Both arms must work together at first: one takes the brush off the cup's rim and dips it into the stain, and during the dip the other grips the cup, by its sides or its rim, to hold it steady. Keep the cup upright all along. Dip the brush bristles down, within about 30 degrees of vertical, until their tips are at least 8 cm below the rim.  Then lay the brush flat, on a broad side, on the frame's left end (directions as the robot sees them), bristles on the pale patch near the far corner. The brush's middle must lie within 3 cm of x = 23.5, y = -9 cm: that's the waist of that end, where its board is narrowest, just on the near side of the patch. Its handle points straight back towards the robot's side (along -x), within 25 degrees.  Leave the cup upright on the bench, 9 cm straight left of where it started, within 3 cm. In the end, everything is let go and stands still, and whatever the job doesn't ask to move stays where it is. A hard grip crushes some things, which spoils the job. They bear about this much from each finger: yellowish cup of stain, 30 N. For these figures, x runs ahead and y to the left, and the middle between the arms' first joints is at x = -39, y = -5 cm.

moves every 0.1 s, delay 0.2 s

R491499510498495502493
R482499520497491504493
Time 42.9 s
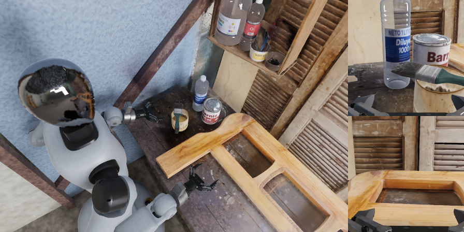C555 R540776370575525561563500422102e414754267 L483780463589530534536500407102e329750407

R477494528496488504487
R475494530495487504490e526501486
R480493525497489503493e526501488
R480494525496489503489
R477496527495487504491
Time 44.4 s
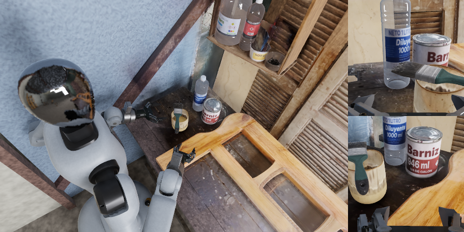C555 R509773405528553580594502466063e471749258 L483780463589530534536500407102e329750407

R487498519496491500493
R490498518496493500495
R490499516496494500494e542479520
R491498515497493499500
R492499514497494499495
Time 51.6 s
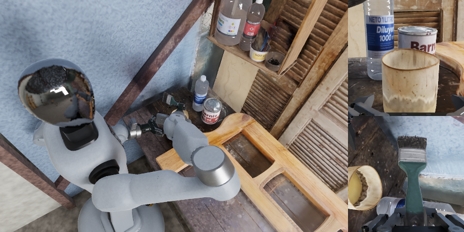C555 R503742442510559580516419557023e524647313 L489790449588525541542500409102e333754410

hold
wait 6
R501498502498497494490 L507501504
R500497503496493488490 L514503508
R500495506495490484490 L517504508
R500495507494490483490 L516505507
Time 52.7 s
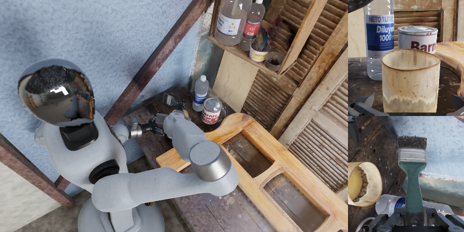C555 R504742443511560579507420560023e520642316 L492790451588524541542500409102e335755413

R500493508494490483490 L515505506
R499493509494489484490 L513505506
R500493509494489484490 L512505505e511507511
R501493510493489483490 L512504504e511507512
R500493510493489484490e488491514 L511503504
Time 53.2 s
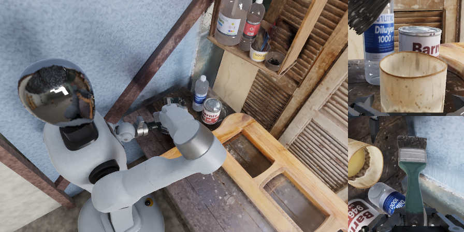C555 R504739447515565575473430566023e512631326 L499792454588524541542499409102e341760415

R501493511493489484490e494496511 L510504504
R498494512494489485490 L509504504
R497495513493488485490 L508504503
R498496511492488485490e494498513 L506503502500500500486
R502497511492489485490e501504511 L504502501500500500486
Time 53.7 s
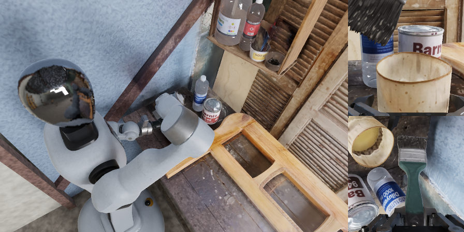C555 R503737452519570569442451565023e505626333 L504793457588524541542500409102e346763418

R498500511493489487490 L502501499500500500489e501500508
R497502510492488486490 L500501499500500500494e500499509
R499505507491488486490e501506514 L500501499500500500495
R502507506491488486490e509513511 L500500499500500500495
R498511506492488488490 L500500499500500500504
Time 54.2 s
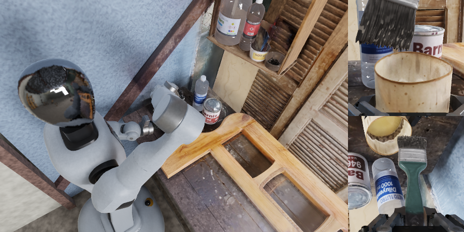C555 R504737456525574563419480556023e501625341 L505794457588524541542500409094e347763420

R497513505491488488490
R499521502493492492490e513519513
R502524501497497496490e527530508
R497529499
R497526500
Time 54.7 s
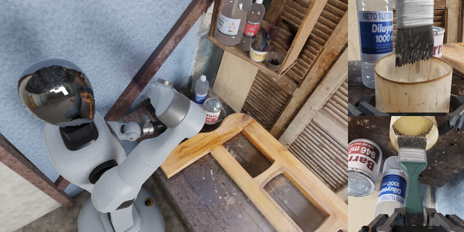C555 R504745457528577557410500543023e504631347 L505794457588524541542500409094e347764420

R499524499e523531504
R499524499e528537501
R497522500
R497518500
R500516500e518529499 Le500499505
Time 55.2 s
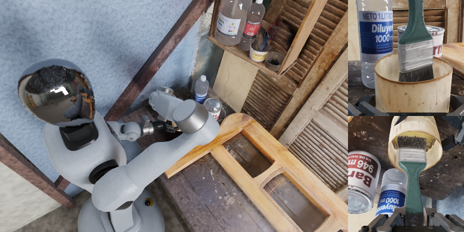C555 R503757457527577557410500543023e515645350 L505794457588524541542500409094e347763420

R499516499e521535496 Le500499506
R498511500
R498507501
R500506501e512523495
R499508500e515529494
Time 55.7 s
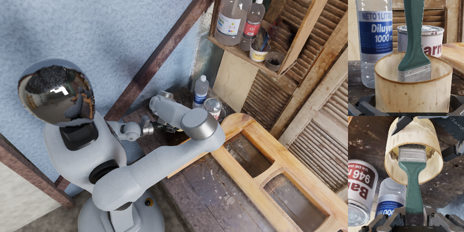C555 R503763457527577557410500543023e521656350 L505794457588524541542500409094e347763421

R498506500
R499504501
R500505501e508520496
R500507500e510525494
R499505499
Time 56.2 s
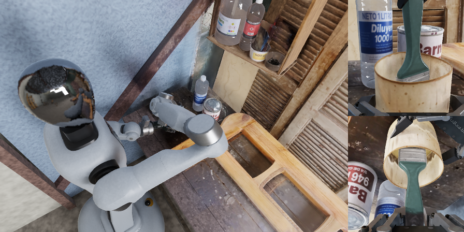C555 R504766458528577558410501543023e524663348 L505794457588524541542500409094e347763421

hold
hold
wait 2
R500487500
R500473500
R500462502e503494487
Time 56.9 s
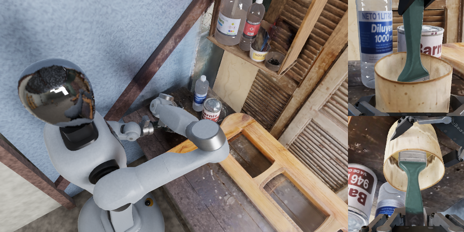C555 R503766457527578557410500543023e526667346 L505794457588524541542500409094e347763421

R500460502e504497486
R498469501
R498468501
R499464500
R500466501e501495491
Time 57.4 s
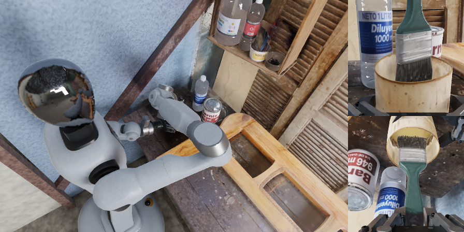C555 R503750457527578557410500543023e527665341 L505794457588524541542500409094e347763421

R504473499505505504490e508508483
R505480496509509511490
R511485489510511514490 L499499502
R516488485510512514490 L498497503
R521493481509512514490 L495495510500497501500
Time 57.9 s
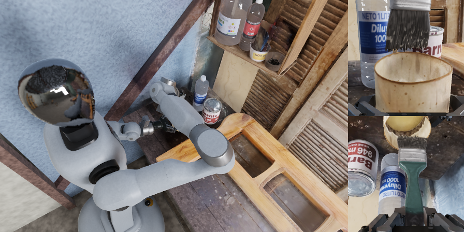C555 R506736456525574562416485552023e529666331 L505794457588524541542500409094e347763421

R522496480509512514490 L492493515500494500500
R525500478508512515490 L488493521500492499500
R525502478508511515490e504528456 L486493523501492499500
R527503478508512515490e502529457 L485494526501491499500
R525505478508512515490 L486494525500491499500
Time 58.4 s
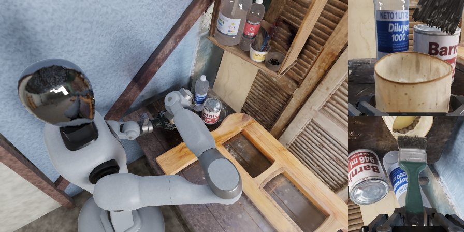C555 R518734446520570568435457563023e533675311 L500793465583525549551501414094e346763419

R524506479507512515490 L488496522500493499500
R524507479507513516490 L490497519501494499500
R522507481507513516490 L492499514501495499500
R522508482506512515490 L494501510500496499500
R519508485506512515490 L497501507e500499507
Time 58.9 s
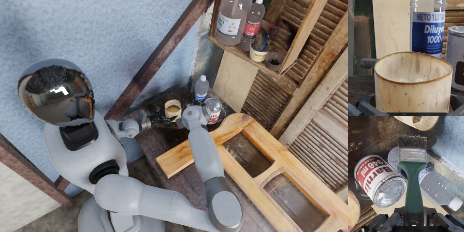C555 R530737436517566573465434567023e531686293 L494793475577525559561501421094e345763417

R519508486506513515490 L498500505e499499509
R516509487506512516490 L499500502
R514509489506512516490e493519483 L500501500
R513509491505513515490e493519487 L500501500500499500514
R509510493505513516490 L499501500500499501508
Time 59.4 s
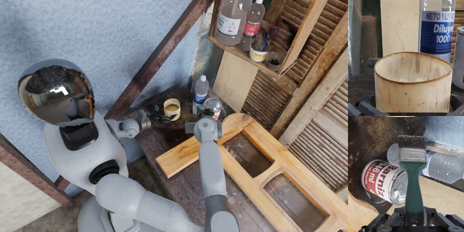C555 R539741429516562576499423563023e528693282 L493794477576524561562500422094e345763419

R507510495506512516490 L499500500500500501507e499499505
R507511495505512515490 Le499499506
R505513496505513515490 L497490497502500498500
R503512498505513515490 L493483494503499496500
R501514498505512516490 L489479490503498495500
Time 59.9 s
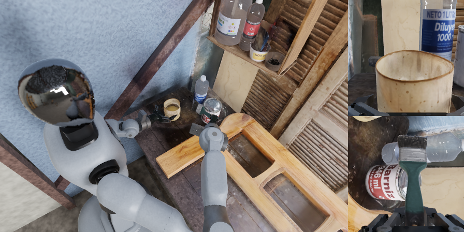C555 R543746426517559579535422552023e525700278 L492793477575523562563501422101e344762419

R500514499505512515490 L488475489504498495500
R502517499504513515490 L488476488504498495500
R500517500504513515490 L488477489504498495500
R500516501504514513490 L490481491503499496500
R500516501504515513490 L492484493502499497500
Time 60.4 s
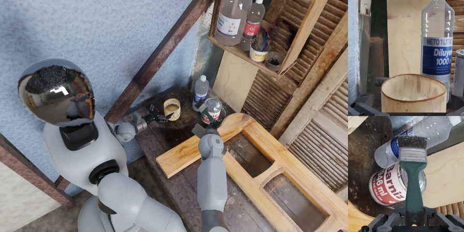C555 R543754426519558580565432534023e523708277 L487781472575511566566501425101e340759415

R497515502504515513490 L494488495
R498514502504515512490 L496493496501499499500e496497505
R497513502504515511490 L498496498e498498507
R498513502503515512490
R498512503503516512490e508492510
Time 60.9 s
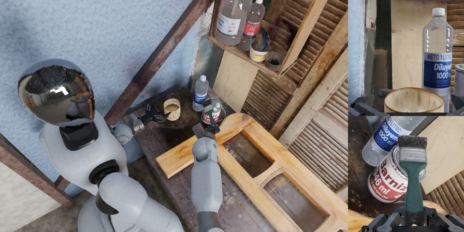C555 R545761425530557576584447507023e522716278 L484776470574507567567501426101e337757414

R500512502503516510490
R499513501503515509490
R498514502503516509490
R497515502503516510490e501512515
R496514502504516510490
